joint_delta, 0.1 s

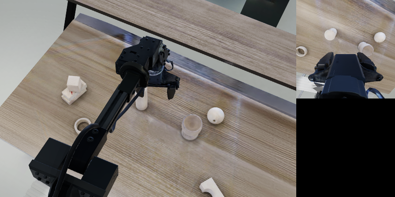R joints 5 9 3 -3 76 -17, 338 23 155, 5 -7 -100, 37 -93 8, 56. Camera -2 -134 810, 42 22 -88, 46 -89 0

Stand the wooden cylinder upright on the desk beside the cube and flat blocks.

R546549439520527503500
